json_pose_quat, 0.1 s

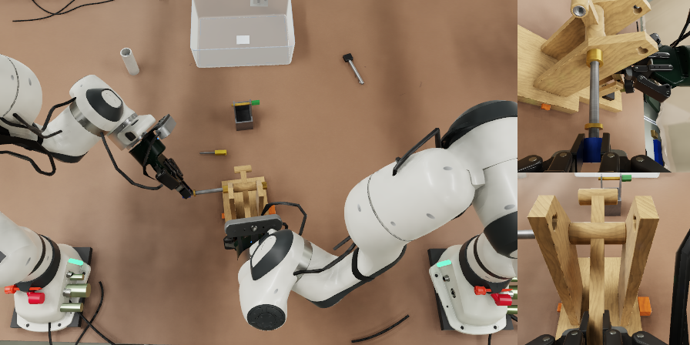R 100 23 118, 74 11 -67, 15 -99 0, 15. L 170 180 160, -57 -62 -54, -65 -6 76, 20. Camera -239 -15 1154, 42 1 -91, 0 -100 -1
{"right": {"position": [0.100, 0.023, 0.118], "rotation": [0.031, -0.910, -0.067, -0.408], "gripper": 0.015}, "left": {"position": [0.170, 0.180, 0.160], "rotation": [0.475, 0.724, -0.495, -0.069], "gripper": 0.020}}

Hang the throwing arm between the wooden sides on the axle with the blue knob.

{"right": {"position": [0.103, 0.024, 0.109], "rotation": [0.030, -0.907, -0.061, -0.415], "gripper": 0.000}, "left": {"position": [0.172, 0.174, 0.161], "rotation": [0.477, 0.724, -0.494, -0.073], "gripper": 0.000}}
